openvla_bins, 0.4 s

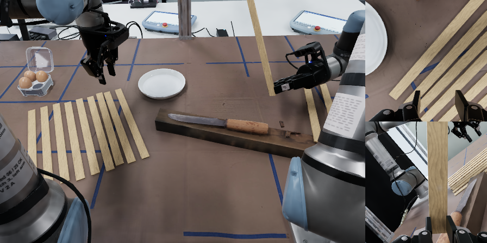R 267 -93 719, -90 35 -27, -31 -6 95, 23. L -234 -139 776, 2 70 71, -43 65 -63, 46. Camera 601, -3 -70 -71

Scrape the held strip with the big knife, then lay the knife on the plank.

101 134 136 157 192 76 0 128 128 128 128 128 128 134
